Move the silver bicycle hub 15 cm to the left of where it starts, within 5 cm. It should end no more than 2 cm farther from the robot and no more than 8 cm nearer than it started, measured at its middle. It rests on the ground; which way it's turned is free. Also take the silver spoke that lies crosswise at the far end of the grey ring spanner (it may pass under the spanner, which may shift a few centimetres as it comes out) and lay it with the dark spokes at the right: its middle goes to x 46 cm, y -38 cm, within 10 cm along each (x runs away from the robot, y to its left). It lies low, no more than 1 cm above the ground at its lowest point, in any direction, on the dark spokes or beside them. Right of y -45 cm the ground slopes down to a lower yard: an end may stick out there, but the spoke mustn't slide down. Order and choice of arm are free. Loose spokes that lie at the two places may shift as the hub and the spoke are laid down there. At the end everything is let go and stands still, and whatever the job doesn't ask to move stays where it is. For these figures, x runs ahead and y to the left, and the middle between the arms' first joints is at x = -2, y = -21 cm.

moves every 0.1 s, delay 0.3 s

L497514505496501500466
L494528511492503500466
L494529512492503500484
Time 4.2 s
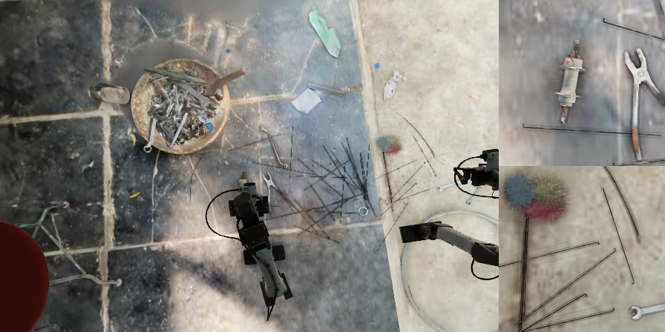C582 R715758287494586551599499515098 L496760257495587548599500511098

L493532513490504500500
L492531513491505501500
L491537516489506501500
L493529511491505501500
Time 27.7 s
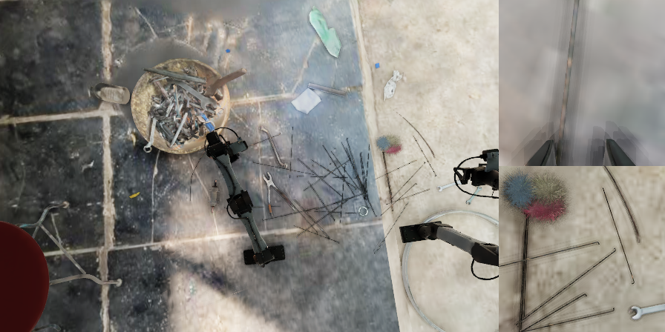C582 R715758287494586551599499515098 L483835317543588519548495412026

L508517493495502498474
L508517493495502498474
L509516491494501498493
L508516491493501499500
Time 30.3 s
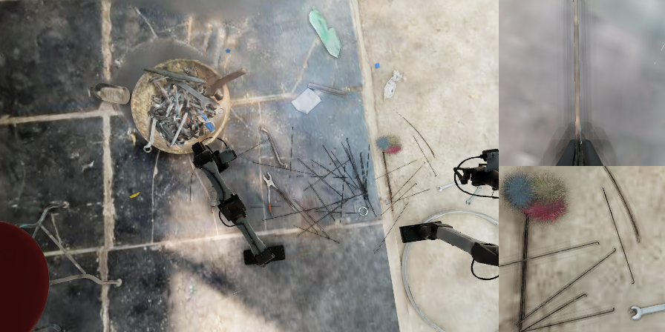C582 R715758287494586551599499515098 L469835304547587518548492413003

L516430500508501504498
L511448508510501504498
L507464508508501503498
L505474506506500501498
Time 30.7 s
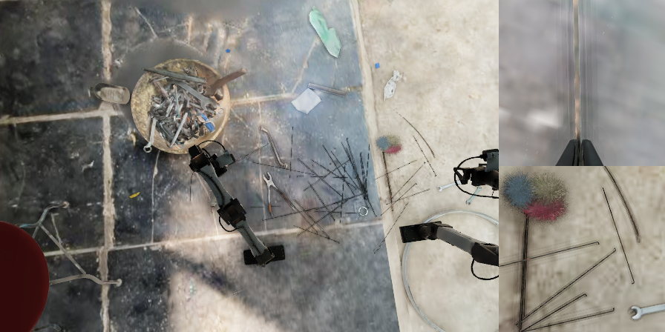C582 R715758287494586551599499515098 L469824298545589513547489412003

L504476507506500501498
L504476507507500501498
L504476508507500502498
L504476507506500501498
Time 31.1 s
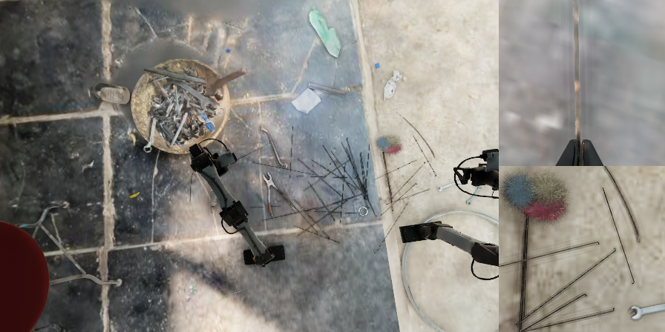C582 R715758287494586551599499515098 L470819298543589515546492412003

L505477506506500501498
L504476507507500501498
L504477507507500501498
L504477507506500501498
L505477506506500501498
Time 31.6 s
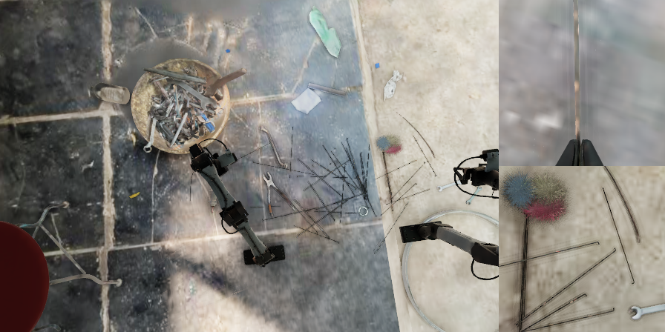C582 R715758287494586551599499515098 L470819298543589515546492412003

L504477507507500501498
L504477507506500501498
L505477506506500501498
L504477507507500501498
L504477507506500501498
L505477506506500501498
L504477507507500501498
L504477507506500501498
L505477506506500501498
L504477507507500501498
L504477507506500501498
L505477506506500501498
L519477508507499501498
L534477508507498501498
L538472505505498500498
L542466506506497500498
L542468507507496500498
L546471504506495499498
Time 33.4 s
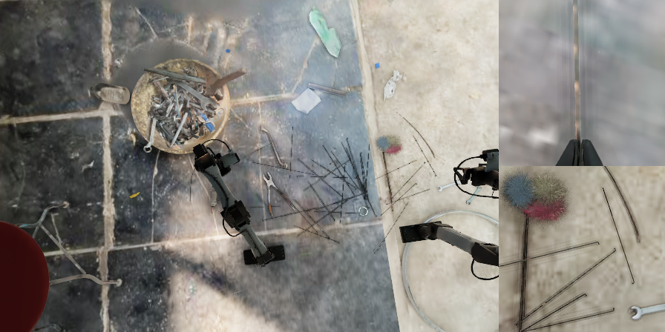C582 R715758287494586551599499515098 L475822298543589515547492412003

L537472504505496499498
L538472504505495499498
L539473505506494499498
L547473504505495499498
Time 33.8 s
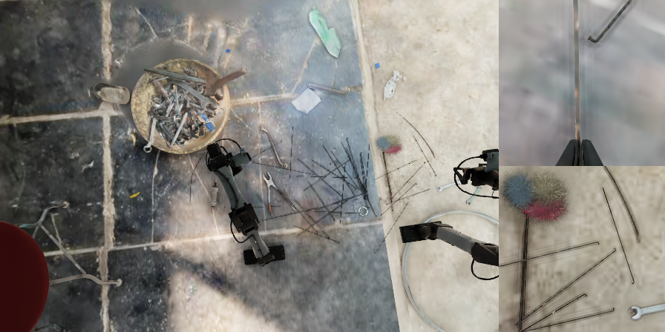C582 R715758287494586551599499515098 L488820299541590517548494413003

L537472504505496499498
L536473504505495499498
L537474504506494499498
L545475503505494499498
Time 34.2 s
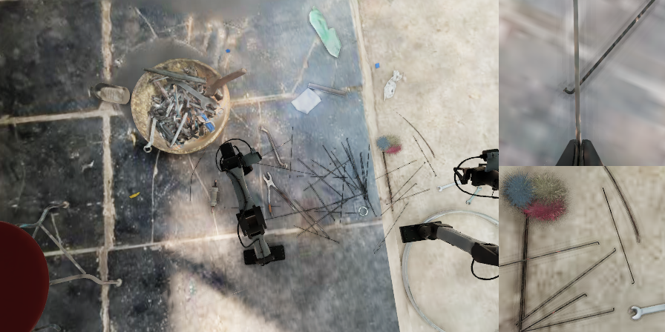C582 R715758287494586551599499515098 L500820300541590518551494414003

L537473503505496498498
L536474503505496498498
L537475504506495498498
L544475504505494498498
